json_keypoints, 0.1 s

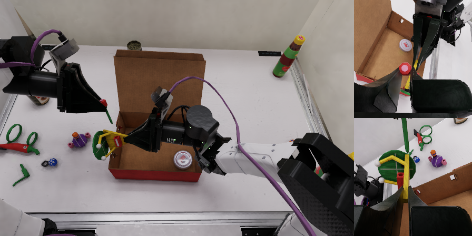R 251 108 173, 17 99 0, 85 -15 -50, 7. L 302 168 250, 6 -96 -26, -85 -19 50, 16. Camera -1 5 702, 51 -4 -86, -2 -100 4
{"right": {"points": [230.5, -10.7, 173.4, 239.4, 109.6, 180.0, 262.3, 105.6, 166.7]}, "left": {"points": [294.3, 283.3, 281.3, 286.5, 164.2, 259.4, 316.8, 170.9, 241.6]}}

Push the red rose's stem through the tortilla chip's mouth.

{"right": {"points": [230.5, -10.6, 173.3, 242.3, 109.1, 178.1, 259.4, 106.1, 168.1]}, "left": {"points": [289.5, 275.5, 274.7, 283.4, 157.2, 252.9, 300.1, 160.0, 242.3]}}
